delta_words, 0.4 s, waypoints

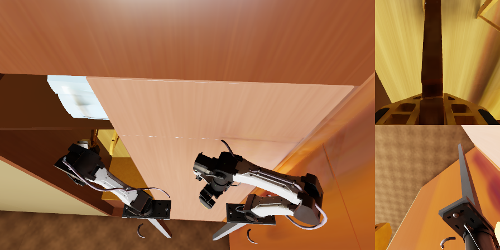R 113 838 213, -4 99 -14, 67 14 73, 94. L -483 938 489, 8 20 98, 100 -2 -8, 12. Camera 985, 0 84 54, 100 0 0

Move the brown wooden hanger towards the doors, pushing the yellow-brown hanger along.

R right 0 tipaway 0 L right 43 up 15 near 13 tipnear 4 cw 2 tipleft 3 close 5
